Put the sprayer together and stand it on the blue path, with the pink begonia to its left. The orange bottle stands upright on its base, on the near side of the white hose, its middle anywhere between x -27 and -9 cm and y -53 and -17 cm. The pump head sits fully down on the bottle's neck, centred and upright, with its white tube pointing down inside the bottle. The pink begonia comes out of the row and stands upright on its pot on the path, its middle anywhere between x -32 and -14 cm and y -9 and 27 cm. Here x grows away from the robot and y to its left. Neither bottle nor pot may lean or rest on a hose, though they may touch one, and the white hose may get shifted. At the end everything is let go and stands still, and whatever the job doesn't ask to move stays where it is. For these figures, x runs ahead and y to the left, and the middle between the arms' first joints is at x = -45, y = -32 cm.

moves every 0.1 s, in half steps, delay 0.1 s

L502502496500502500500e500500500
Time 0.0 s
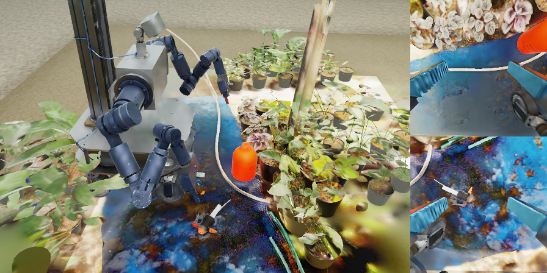C534 R492772537531595499490502401092e435751511 L534773749527596499491501400091e478751775

R502496504 L509506487498508498500e500500500
R502496504 L517512470496518498500e498502500
L523520453494524497500e498502500
R502498502 L528524439491530495500e496502502
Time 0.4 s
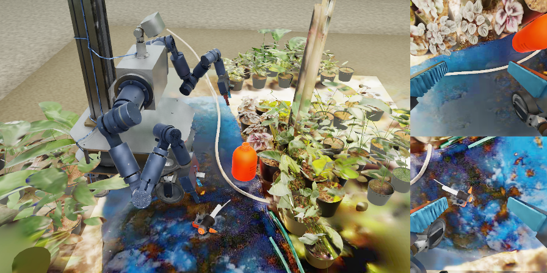C534 R492772537531595499490502401092e435751511 L537775742529595492479498402091e478752775

R502498502 L528528427489538493500e494504503
L529530416487540491500e494504501
L528532408485542490500e494504501
L526530403485542488500e494504501
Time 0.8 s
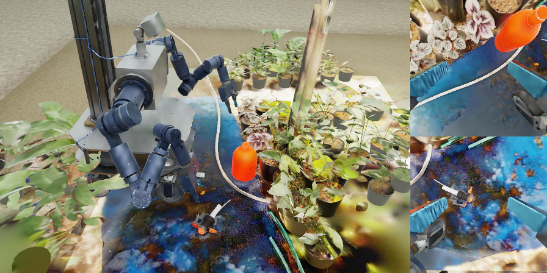C534 R492772537531595499490502401092e435751511 L543781723529592473449491414091e477753775

L522530401482542486500e492504501
L520528401480540484500e490506501
L516526406480536482500e490506501
L515522412480534480500e490506501
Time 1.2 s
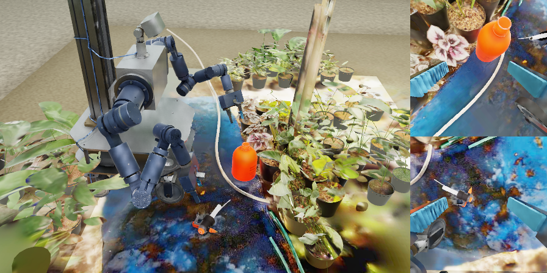C534 R492772537531595499490502401092e435751511 L547786701529582451424488436091e475754774

L513518420482528480500e492504501
L515516430482522480500e494504501
L514514440484520480500e494504501
L511512451486516481500e494504501
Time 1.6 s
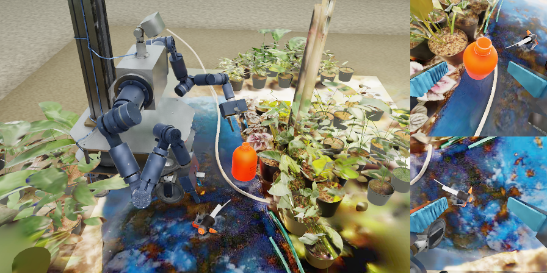C534 R492772537531595499490502401092e435751511 L550789684530569434412493453091e473755774

L510510463488512485500e496502500
L509508473493508489500e498502500
L508506481495504490500e498502500
L505506491497502494500e496502502
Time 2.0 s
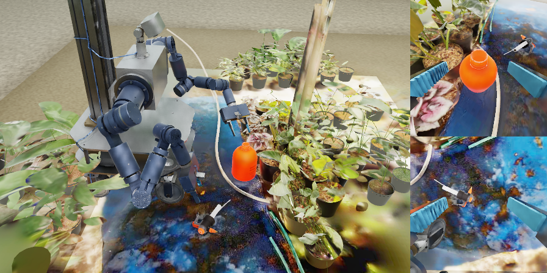C534 R492772537531595499490502401092e435751511 L552790677532561428409499459091e473755774

L502504500e498500502
L502502504
L503504506
L502504504
L502502504
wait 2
L503510494500500500484
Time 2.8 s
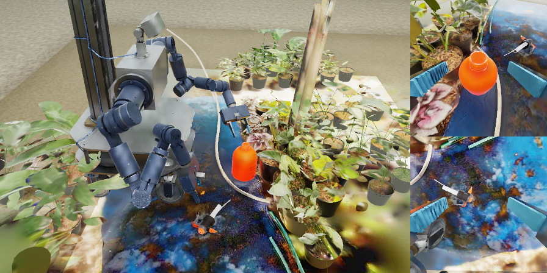C534 R492772537531595499490502401092e435751511 L552790677532561427409499460091e472756774

L506518485500500500484
L508518481500500498494
L510518481
L508518481
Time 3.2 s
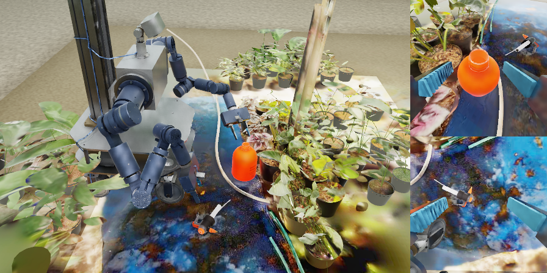C534 R492772537531595499490502401092e435751511 L553795674532561428409500459077e473756771

L508516483
L510518483500500500488
L510518481500500500488
L508514483500500500495
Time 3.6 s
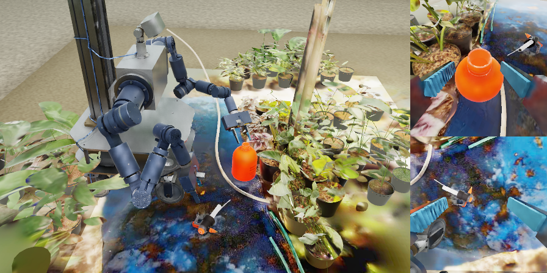C534 R492772537531595499490502401092e435751511 L555799670532561428409500459066e474757768

L508514483
L508514483
L508514481
L508514481
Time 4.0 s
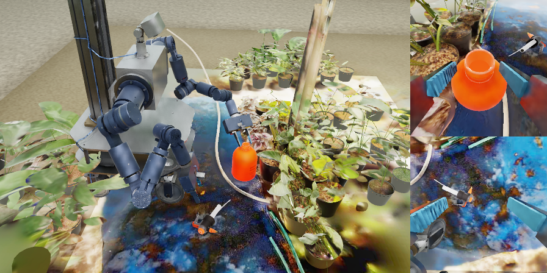C534 R492772537531595499490502401092e435751511 L557802666532561428409500459065e475757764

L505508489500500500460
L502500498500500500460
L502500500500500500478
L502500500500500500479
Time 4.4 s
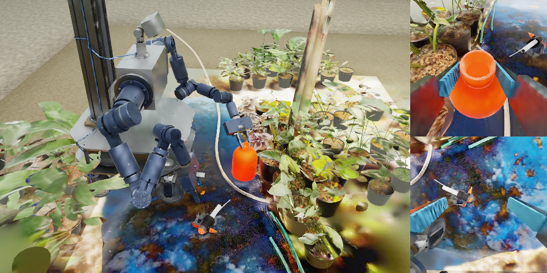C534 R492772537531595499490502401092e435751511 L557803665532561427408500460047e476757762

L500500500500500500478
L500480500
L500460500
L502450500
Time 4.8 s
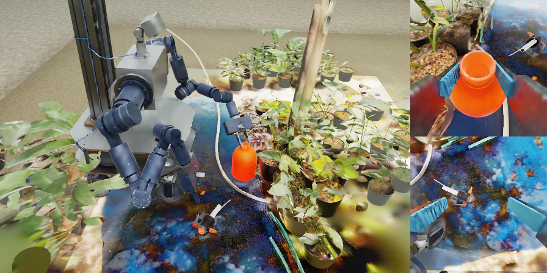C534 R492772537531595499490502401092e435751511 L556800665531562428408499460044e477756763

L502450500500500498482
L502450500500500498482
L502450498500500500482
L502470498
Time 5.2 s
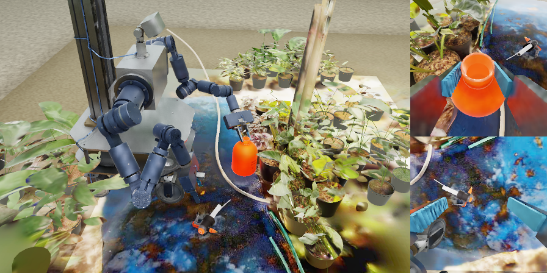C534 R492772537531595499490502401092e435751511 L557790665531562428408500460044e478755764

L502490500
hold
hold
L472506467498510500490e503502488
L399524388498538502490e509502455
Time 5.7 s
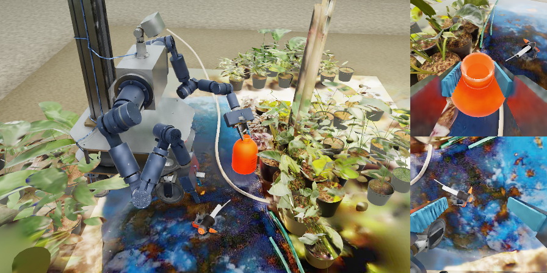C534 R492772537531595499490502401092e435751511 L555790663530562428407501463044e479755760

L315534317499564506490e517500418
L267522300498576504490e517494398
L279508337498572498490e514490404
L350498399498548498490e509490435
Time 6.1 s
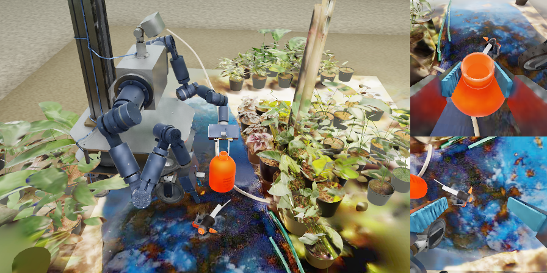C534 R492772537531595499490502401092e435751511 L511796626489562422401499513044e481754747

L440496462498520500490e503494472
L491498493
hold
hold
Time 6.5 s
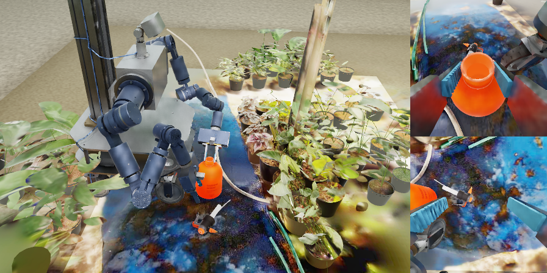C534 R492772537531595499490502401092e435751511 L504795622482562423402499522044e482754741

hold
L500514498e496504498
L500544498e490508497
L498550500e488508497
L498524500e494504499
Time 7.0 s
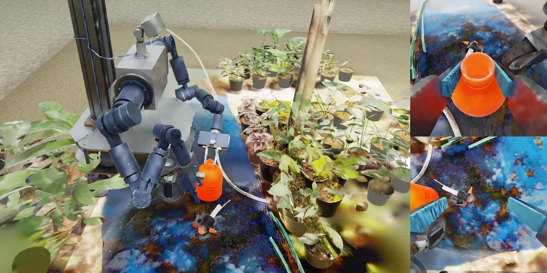C534 R492772537531595499490502401092e435751511 L504802621482561423402499522044e481754740

hold
hold
hold
hold
L502502502502498500527
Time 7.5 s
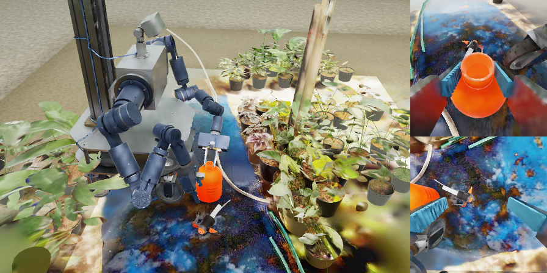C534 R492772537531595499490502401092e435751511 L504802621482561423402500522044e481754740

L500500500502498500527
L500500500500500498515
hold
hold
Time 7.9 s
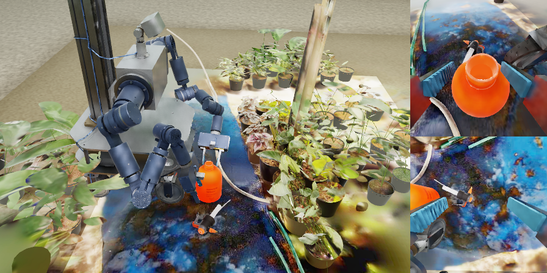C534 R492772537531595499490502401092e435751511 L505802621483561423402500521070e481754741

hold
L505474532494500501522
L513448565488500503522
L519444578486500503506
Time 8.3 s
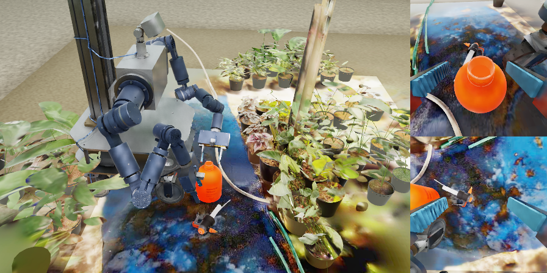C534 R492772537531595499490502401092e435751511 L506795627483557420402500521092e480755747

L516442577486500502500e485508570
L516442577486498503500e483504566
L514442575484498504500
L509468545492500501500
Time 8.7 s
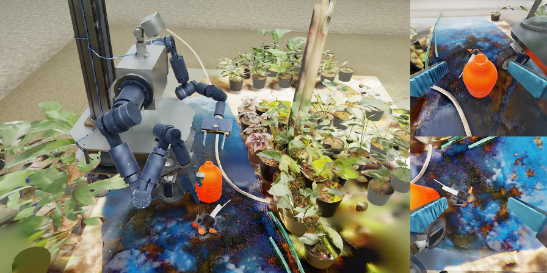C534 R492772537531595499490502401092e435751511 L509782643482547414402501520092e479756760

L503494514
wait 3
R502500502e500500500
R505504506504506502500e500500500
R507512511508512501500e498500498
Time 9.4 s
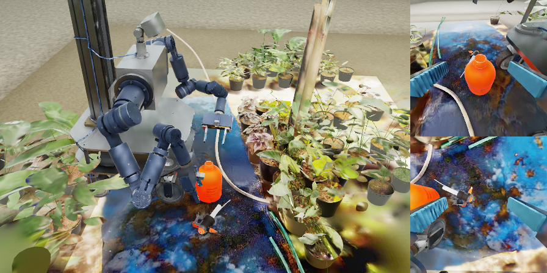C534 R492772538530595499488503401092e435752511 L510782645482547414402501521092e478755764

R510518517510516503500e494500499
R513524523513520505500e496500498
R515530527515524504500e496500496
R515536529517528506500e492500497
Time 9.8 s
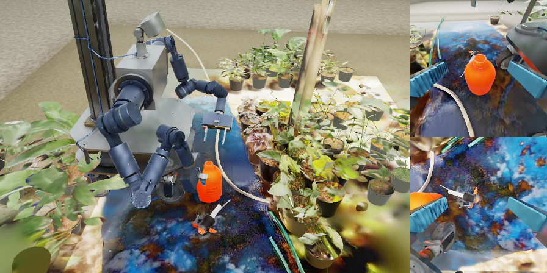C534 R495776543529596505473513405092e434752511 L510782645482547414402501521092e478755764

R516542533519532508500e494500497
R516546535521538510500e494500497
R516550535521540510500e492500497
R514554537521544512500e492500497
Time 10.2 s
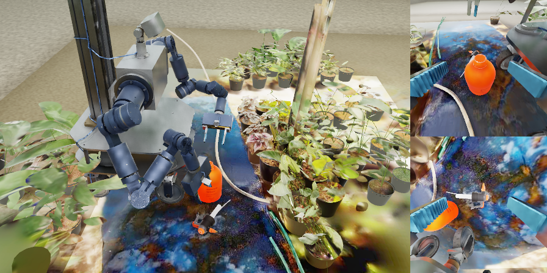C534 R499786550525596512447524419092e433752511 L510782645482547414402501521092e478755764

R512558535522546514500e492498497
R512562533522548514500e489498495
R509564531522550514500e489500495
R505566528522550516500e489500495
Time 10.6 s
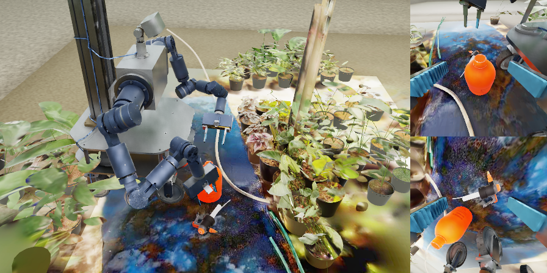C534 R501799558521596519419528449092e431751510 L510782645482547414402501521092e478755764

R505566526520552516500e492500497
R502566522518552516500e492500497
R500566518518550516500e492500497
R497564512518550516500e492498497
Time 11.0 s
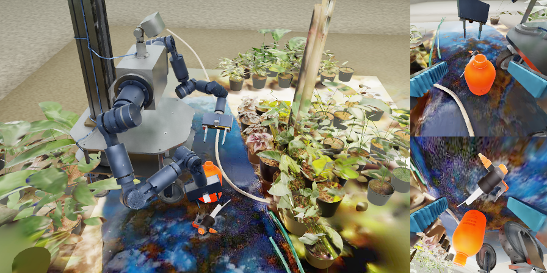C534 R502813562518595526403522489092e429751509 L510782645482547414402501521092e478755764

R497562508516548516500e492498497
R497558506512544515500e494500499
R496552504511542513500e494500499
R494548501511538513500e494498497
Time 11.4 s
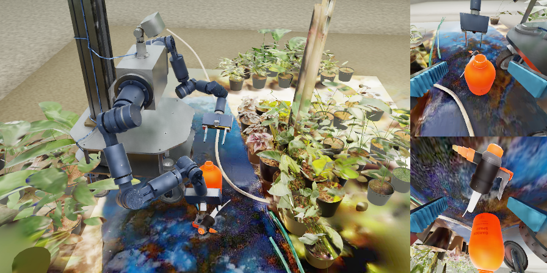C534 R501825564517594529404510525092e427751509 L510782645482547414402501521092e478755764

R494544499509534511500e496498498
R496536496507528509500e496500498
R496528496505522508500e496500500
R496520498503516506500e498500500
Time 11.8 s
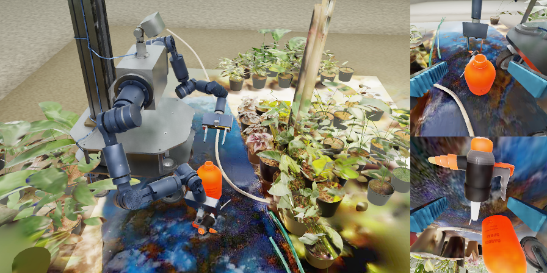C534 R500833563517594531411501546092e426751508 L510782645482547414402501521092e478755764

R498512498502508502500e498500498
Re498500498
hold
hold
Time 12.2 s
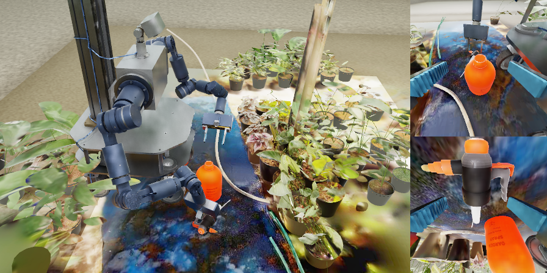C534 R500835563517593531413500549092e425751508 L510782645482547414402501521092e478755764

hold
hold
R502512502500502500487
R504524502500502502487
R502524502500500502494
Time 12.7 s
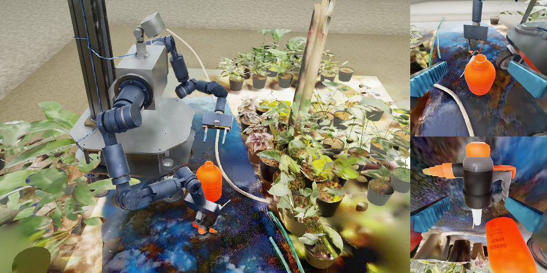C534 R500838562517594530413499550081e425751509 L510782645482547414402501521092e478755764

R502524504
R504526504
R504520504500502500500
R505518506
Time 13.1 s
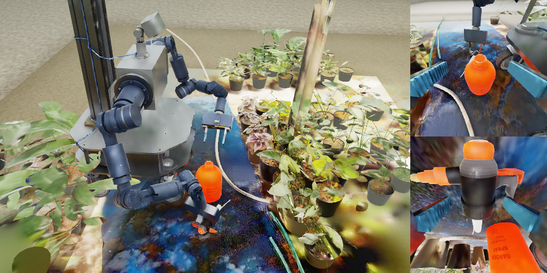C534 R500842563516594530413499550079e426753511 L510782645482547414402501521092e478755764

R505520508
R503522508
R505522508
R505522508
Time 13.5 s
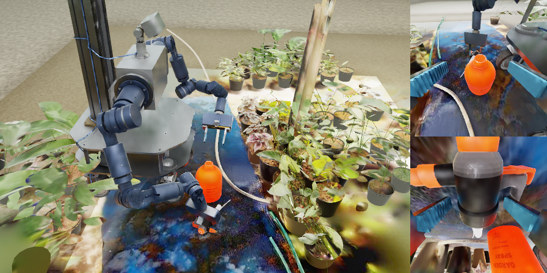C534 R501847564516594530414499551079e427754513 L510782645482547414402501521092e478755764

R505520508
R502512504500500500466
R500502502500500500466
R500500502500500498483
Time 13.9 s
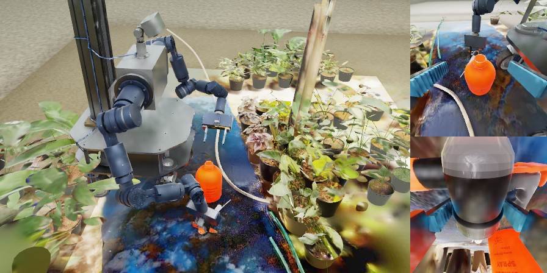C534 R501850565516594530414499551061e428754515 L510782645482547414402501521092e478755764

R500500500500500498485
R500500500500500500485
R500500500500500500485
R500462500
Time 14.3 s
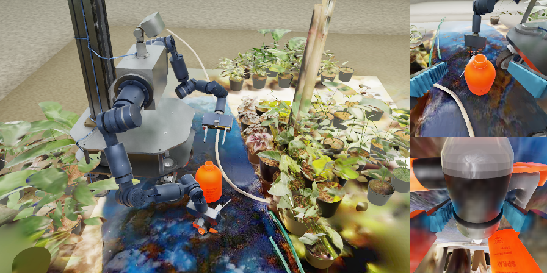C534 R502850565517594530414500551061e428754514 L510782645482547414402501521092e478755764

R500426500
R502408500
R502402498
R502444498
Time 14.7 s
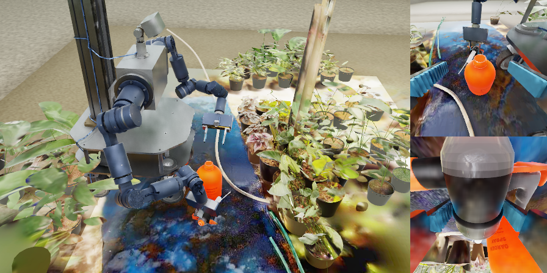C534 R501832567517594531413499550062e428752511 L510782645482547414402501521092e478755764

R500486498
hold
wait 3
R504476500501510512490
R504450500503522524490
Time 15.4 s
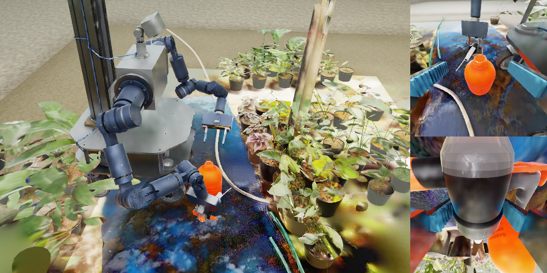C534 R501828565514595530415496553062e430751509 L510782645482547414402501521092e478755764

R510438499505524526490
R508440501505524526490
R508440501505524526490
R506440501505522526490
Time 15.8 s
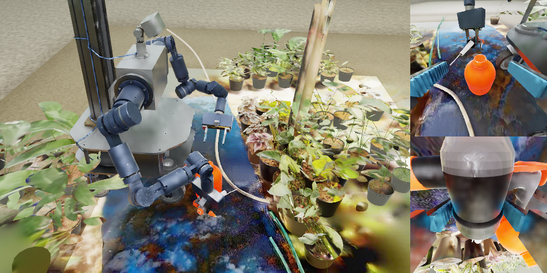C534 R503816565501595531430479568062e440748511 L510782645482547414402501521092e478755764

R506440501505524526490
R508440501505524526490
R508440501505524526490
R506440501505524526490
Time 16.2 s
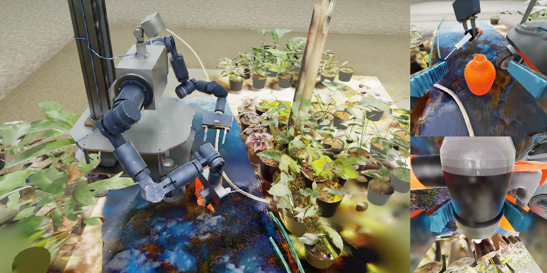C534 R504803565489593535449464579062e450744512 L510782645482547414402501521092e478755764

R506440501505524526490
R506440503505524526490
R507442507505524526490
R507444509505524526490
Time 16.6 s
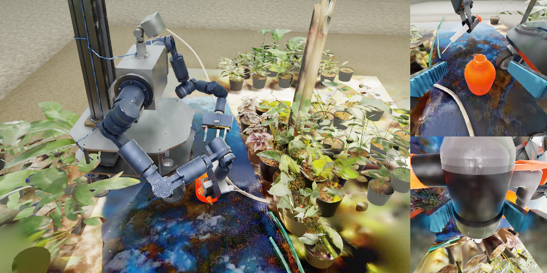C534 R505791565478588541474454585062e459739514 L510782645482547414402501521092e478755764

R506446515505522526490
R506450519505522526490
R505454526505524526490
R505454532505524526490
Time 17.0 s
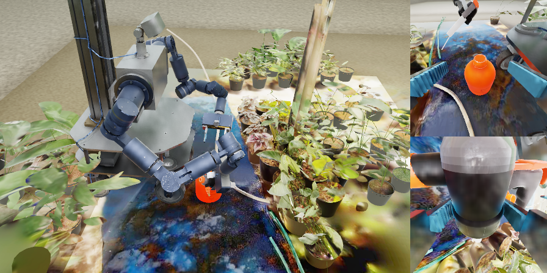C534 R506780569469582549499449586062e466735517 L510782645482547414402501521092e478755764

R504458538505524526490
R505462542505524526490
R505464546505524526490
R505466548505524526490
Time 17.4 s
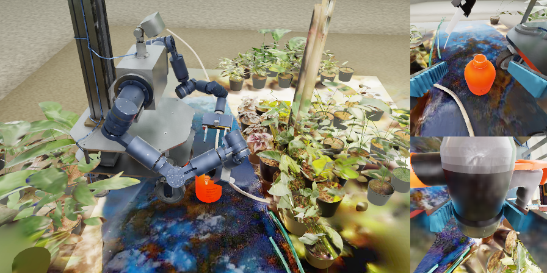C534 R507772578464574557526449582062e470733521 L510782645482547414402501521092e478755764

R503466550505524526490
R504466552505524526490
R504468552505522526490
R504468552505522526490
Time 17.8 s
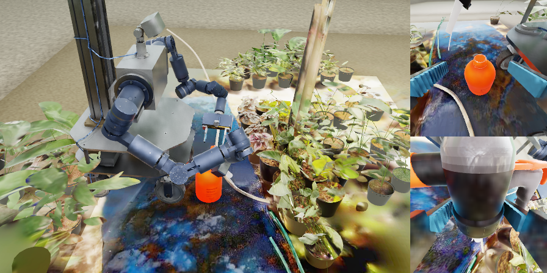C534 R508765588462564566550455574062e472733525 L510782645482547414402501521092e478755764

R504466552505524526490
R505466550507524525490e498516522
R505468550507524523490e496518523
R504468552505524526490
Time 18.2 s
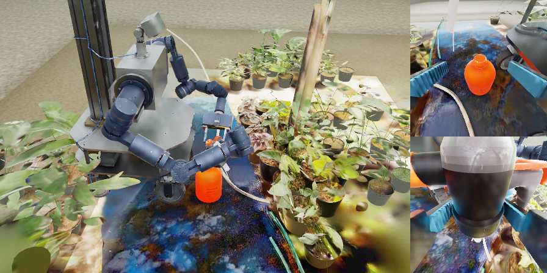C534 R509758599464555575571464560062e473734529 L510782645482547414402501521092e478755764

R504468552505524526490
R504468552505524526490
R503468550505524526490
R503468550505524524490
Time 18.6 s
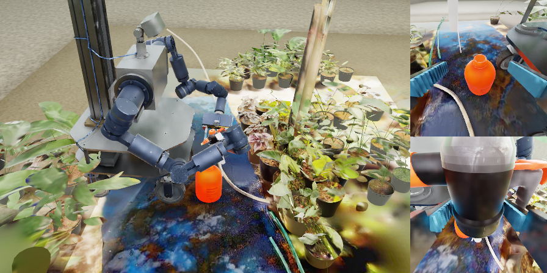C534 R510752610469546583587479545062e471738532 L510782645482547414402501521092e478755764

R505468550505524524490
R506468552507524525490
R504468552505524526490
R503468550505524526490
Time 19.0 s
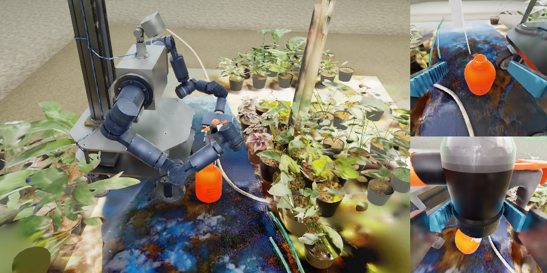C534 R511745621477538590596496527062e469742534 L510782645482547414402501521092e478755764

R503482528503514514490
R501496508
hold
hold
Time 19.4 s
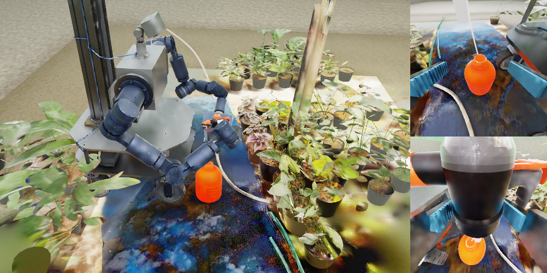C534 R511743625480535591598501521062e466744536 L510782645482547414402501521092e478755764

hold
R492528501e484514500
R474590505e452542503
R457634509e426560506
R457612509e434548505
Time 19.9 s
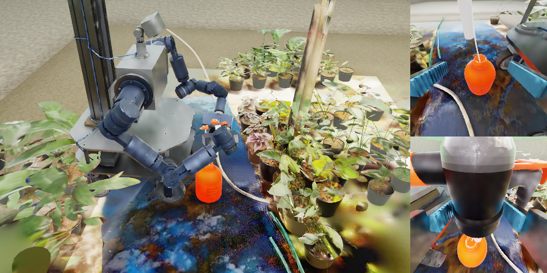C534 R507758626480535592598500521062e461749537 L510782645482547414402501521092e478755764

R476550503e468522501
R494508501
hold
hold
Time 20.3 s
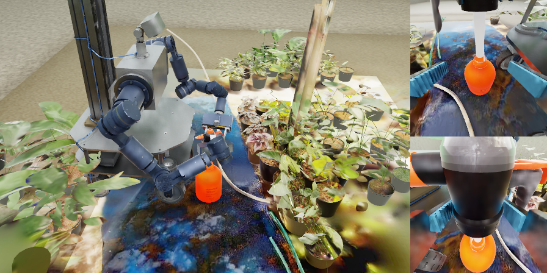C534 R503765627480535591598501521062e454753537 L510782645482547414402501521092e478755764

hold
R500508498
R497514494502500498490
R498520496
R500526498
R500528500
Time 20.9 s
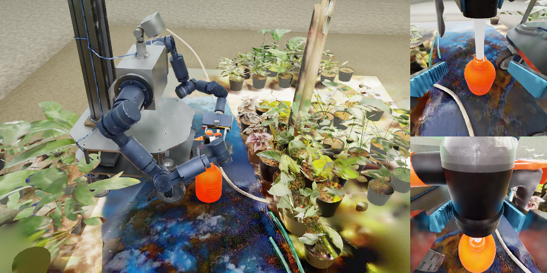C534 R503768626480534592598500521062e453754537 L510782645482547414402501521092e478755764

R500528500
R500528500
R500530500
R498516502
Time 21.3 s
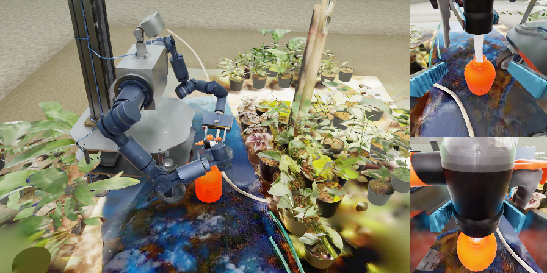C534 R503775625481535592598500521062e452755538 L510782645482547414402501521092e478755764

R498516502
R500524500
R500528500
R500528500
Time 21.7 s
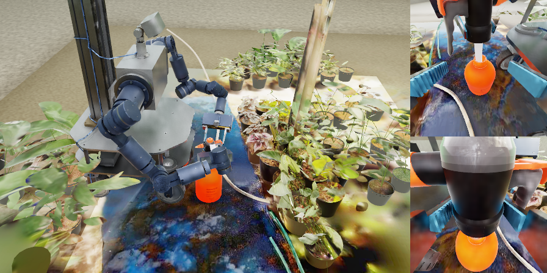C534 R503779625481534592598500521062e452755538 L510782645482547414402501521092e478755764

R500528500
R498528502
R498528502
R500528500
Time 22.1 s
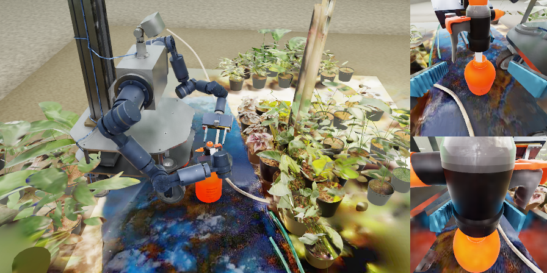C534 R503785625481534592598500521062e451756539 L510782645482547414402501521092e478755764

R500528500
R500526502
R500524502
R500522500
